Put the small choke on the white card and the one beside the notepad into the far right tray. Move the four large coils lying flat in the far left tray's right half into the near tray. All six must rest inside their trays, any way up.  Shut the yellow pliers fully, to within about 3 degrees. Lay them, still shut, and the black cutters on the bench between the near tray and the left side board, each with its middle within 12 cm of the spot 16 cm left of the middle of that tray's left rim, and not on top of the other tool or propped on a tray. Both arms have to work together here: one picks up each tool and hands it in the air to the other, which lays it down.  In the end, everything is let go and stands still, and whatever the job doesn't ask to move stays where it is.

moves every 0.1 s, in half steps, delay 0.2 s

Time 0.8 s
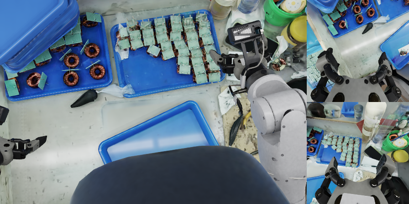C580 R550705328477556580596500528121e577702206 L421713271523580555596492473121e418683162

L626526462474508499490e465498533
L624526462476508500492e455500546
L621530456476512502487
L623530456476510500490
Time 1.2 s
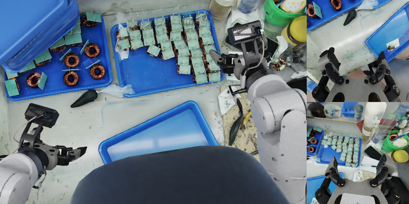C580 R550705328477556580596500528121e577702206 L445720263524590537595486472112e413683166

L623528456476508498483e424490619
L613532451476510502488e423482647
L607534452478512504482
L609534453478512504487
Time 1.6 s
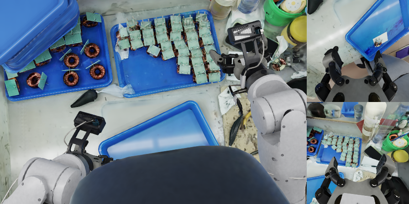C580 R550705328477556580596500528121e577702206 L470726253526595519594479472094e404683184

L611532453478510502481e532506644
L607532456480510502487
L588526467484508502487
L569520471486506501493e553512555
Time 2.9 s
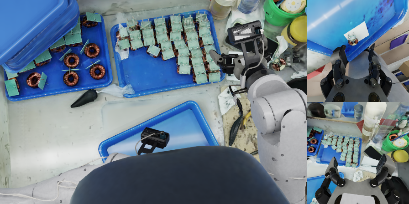C580 R550705328477556580596500528121e577702206 L504738239525597494593474474063e414688217

L502564484496474500500
L501560486496492500500
L499544494
L498534496e517506468
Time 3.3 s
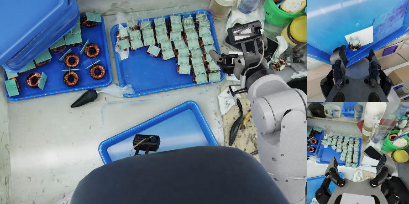C580 R550705328477556580596500528121e577702206 L504749238526597499596474493063e419694199

L500520498e519506472
L500514498
L500504498498498500460
L500498498500498500460
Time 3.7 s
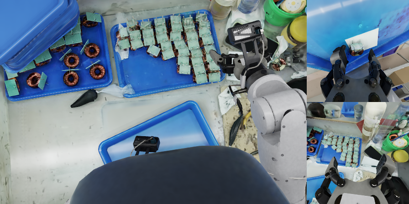C580 R550705328477556580596500528121e577702206 L504755238526597498596474493063e422695194

L500498500500500500460
L500500500500500500461
L500500500500500500461e505502490
L500500500500500500461
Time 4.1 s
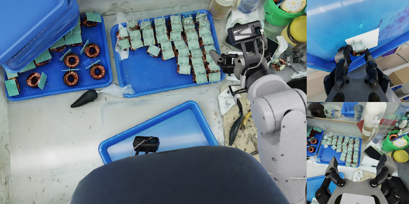C580 R550705328477556580596500528121e577702206 L503755237526597498596474494040e422695193

hold
hold
hold
L495474514
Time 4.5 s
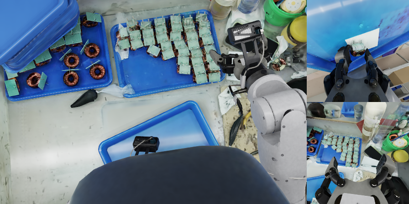C580 R550705328477556580596500528121e577702206 L503755237526597498596474494040e423695194

L487450527
L478420560504502498490
L472404578504504500490
L471422612506516501490e441434667
L469446630506526505490
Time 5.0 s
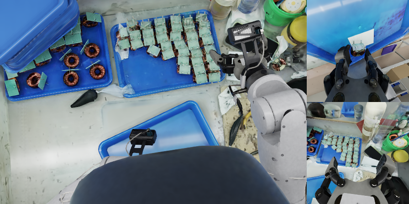C580 R550705328477556580596500528121e577702206 L501744243527596496596473494040e419692204

L469472646508530505490
L478484643504530500490
L478490643502530500490e525448593
L478488643502530502490e533442594
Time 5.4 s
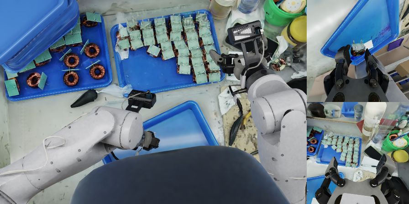C580 R550705328477556580596500528121e577702206 L496735267526596492593473474040e414681230

L478488643504530502490
L480490639502530502490
L482510625500526502490
L485526613500524502490
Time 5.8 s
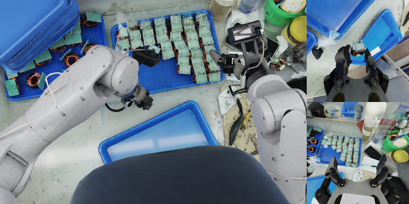C580 R550705328477556580596500528121e577702206 L492733295523596487583473451039e422671247

L491558565500514502490e568464539
L497578530e553484517
L489580505
L494566499
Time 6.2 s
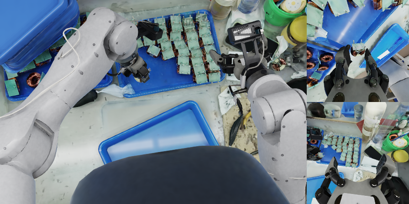C580 R550705328477556580596500528121e577702206 L490741313521596484575473440039e436663258

L498548498
L500534496
L500518498500500500522
L500508496500502500522
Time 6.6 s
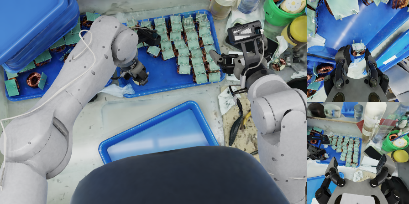C580 R550705328477556580596500528121e577702206 L489753314520597484576474440039e443664258

L498504498500502500518
hold
hold
hold
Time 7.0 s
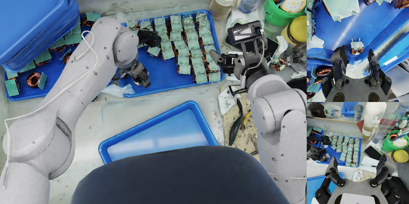C580 R550705328477556580596500528121e577702206 L490754314521597484575474439059e444664258

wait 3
L500470500
L502440500
L491406505502514500500
L479390506506528501500
L465420509510544501500
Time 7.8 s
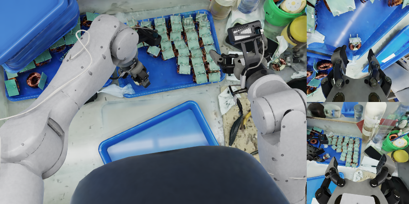C580 R550705328477556580596500528121e577702206 L489747313519597483574474438059e440663258

L455458506512556501500e459460512
L448486501510558503500e463462510
L441494504512558505500
L447502503510558505500
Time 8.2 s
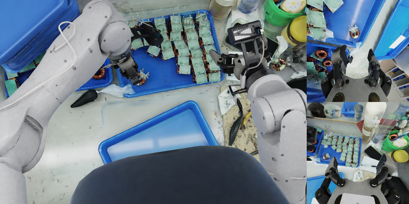C580 R550705328477556580596500528121e577702206 L482734313513598483548478415059e431657260

L450504501510558503500
L450506501510558503500e466472501
L448506501510558503500e462468500
L443504502512558505500
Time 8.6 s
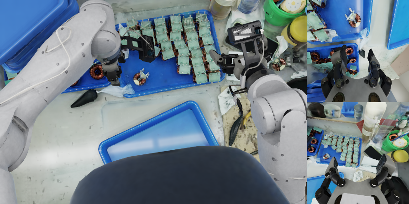C580 R550705328477556580596500528121e577702206 L472735313505599486507486401059e425653260

L446504501512558505500
L425502503513566509500e509354527
L413504501511572511500e495398510
L414504497511576511500e480432496
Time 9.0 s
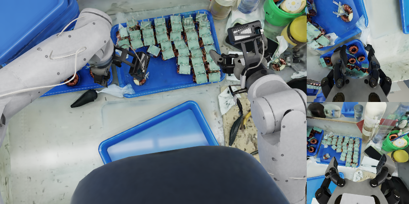C580 R550705328477556580596500528121e577702206 L466737313501600493470494405059e421639263

L422504496511574509500e473450491
L434504495510568505500
L442504496508562505500
L448504499510558505500
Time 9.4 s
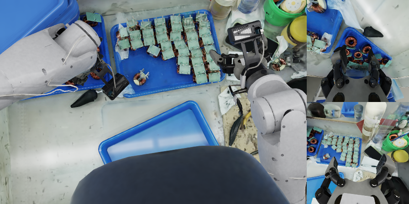C580 R550705328477556580596500528121e577702206 L453738314495600503428499431059e418626263

L450504497510556505500
L456504496506546503500
L464502496504536502500
L480500500504518502500
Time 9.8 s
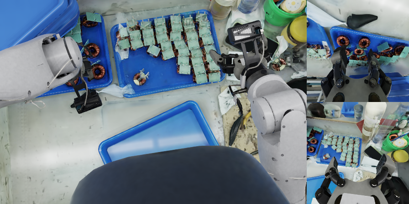C580 R550705328477556580596500528121e577702206 L443740313496599512405500468059e415620261

L494498499
hold
hold
hold
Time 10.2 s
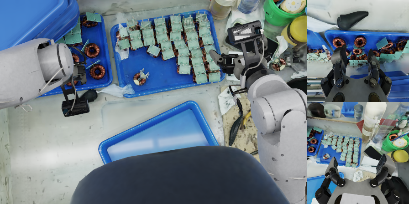C580 R550705328477556580596500528121e577702206 L439740313496599514402499479059e413618260

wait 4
L496518504510508501500
L489536507520516502500
L484564500514514503500
L482578502508510503500
L487564507504506500500
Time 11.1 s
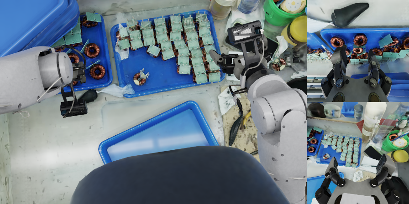C580 R550705328477556580596500528121e577702206 L438744315497597524401500486059e412620260

L490546503
L496528504
L498518498
L500508498498500502460
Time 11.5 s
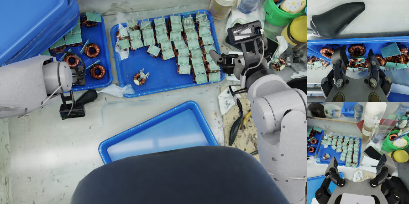C580 R550705328477556580596500528121e577702206 L436755317497596527401500489059e414628261

L500502498498500502460
L500500498500500500460
L500500498500500500460
L500500498500500500460
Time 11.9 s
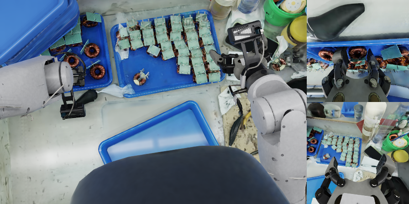C580 R550705328477556580596500528121e577702206 L436756317497596526401500489054e415630261

hold
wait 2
L505474494
L509446489
L526412482
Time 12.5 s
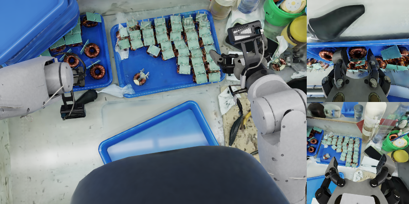C580 R550705328477556580596500528121e577702206 L436756316497597526401499489054e414628261

L539392472500496498490
L578416460502488498490
L603450454502482498490
L625484438498480496490
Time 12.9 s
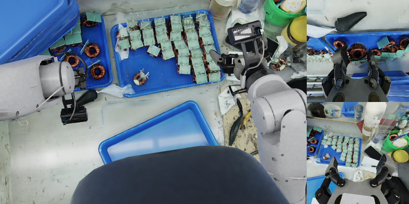C580 R550705328477556580596500528121e577702206 L441739310495597526401499485054e411617259

L627500440500478498490
L629508434498478496490
L631510435498478496490
L627510436498478498490e589536533
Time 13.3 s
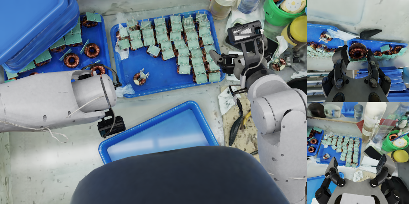C580 R550705328477556580596500528121e577702206 L463735300490596525406498467054e416621261

L629508434498478498490e611516531
L620504444502478500490
L622506444500478498490
L620512442498478498490
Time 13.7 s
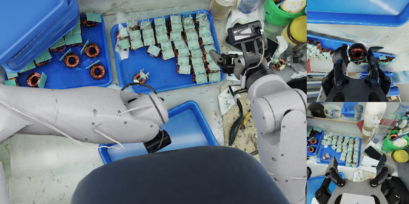C580 R550705328477556580596500528121e577702206 L488737287486596523413499450054e433629267

L618516441500478498490
L587546456500484500490
L557574470500490500490
L521574486500494500490e524576478
